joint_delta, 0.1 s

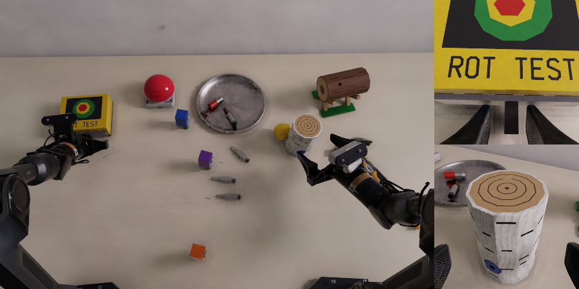R joints -23 105 -22 -48 -58 10, 357 -253 92, 81 44 -39, 48 -88 0, 94. L joints 10 114 -47 26 -11 -21, 420 364 26, 63 5 -77, 7 -100 0, 29. Camera 1 1 876, 43 0 -90, -2 -100 0

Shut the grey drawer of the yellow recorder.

R500500500500500500501 L500490491571509432501
